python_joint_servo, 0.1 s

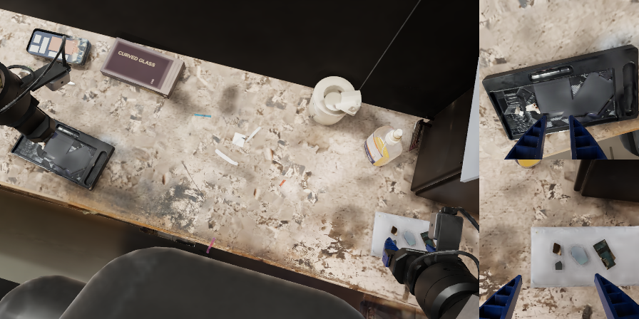R joints 19 -76 16 -139 152 -54 140, 260 -318 102, 45 4 -89, 9 -100 0, 69. L joints -37 90 -59 -97 -92 -58 -88, 293 428 89, -1 -3 -100, -35 -94 3, 21. Camera 141 -21 905, 24 7 -97, 27 -96 0
right.servo_j([0.336, -1.322, 0.277, -2.423, 2.651, -0.951, 2.448])
right.gripper.move(0.069)
left.servo_j([-0.644, 1.563, -1.034, -1.700, -1.613, -1.018, -1.536])
left.gripper.move(0.021)

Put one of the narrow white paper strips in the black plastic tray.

right.gripper.move(0.070)
left.servo_j([-0.754, 1.397, -1.110, -1.663, -1.653, -1.043, -1.430])
left.gripper.move(0.020)
